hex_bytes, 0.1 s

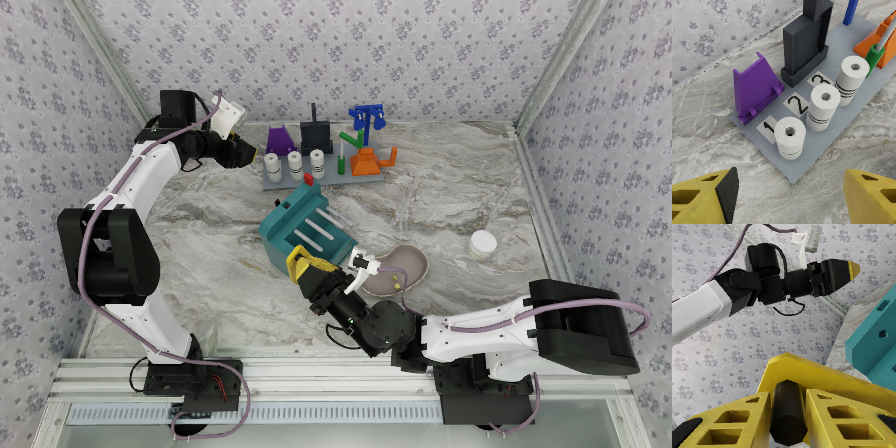R -58 597 267, -68 -10 73, 38 80 47, 16. L -225 651 598, 49 65 59, 77 1 -64, 53. Camera 855, -1 86 50, 100 1 0

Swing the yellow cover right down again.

87183D8157E87FA8A5E197FF7FD7FC80380B8046C2
